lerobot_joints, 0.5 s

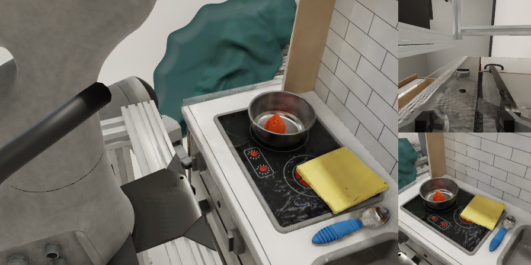R joints 75 86 -4 -95 -32 83 -51, 199 157 -96, 28 -94 18, 0 -19 -98, 58. Camera 49 -328 521, 24 68 -70, 94 -33 0
{"j1.pos": 75.1, "j2.pos": 86.3, "j3.pos": -4.1, "j4.pos": -95.5, "j5.pos": -31.9, "j6.pos": 83.4, "j7.pos": -50.7, "grip.pos": 74}

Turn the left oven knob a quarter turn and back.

{"j1.pos": 75.1, "j2.pos": 86.6, "j3.pos": -4.3, "j4.pos": -95.3, "j5.pos": -31.9, "j6.pos": 82.9, "j7.pos": -50.7, "grip.pos": 74}
